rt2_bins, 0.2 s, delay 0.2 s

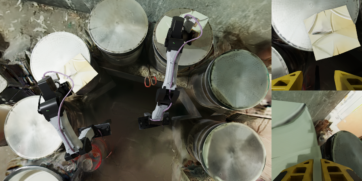R 452 -480 1088, 19 -86 -47, -72 -44 53, 9. L 280 259 1118, 42 9 -90, 25 -97 2, 39. Camera 132 -79 2111, 7 -3 -100, -17 -98 2

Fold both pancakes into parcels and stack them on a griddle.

0 127 128 109 134 128 138 255 128 128 128 128 128 128 147
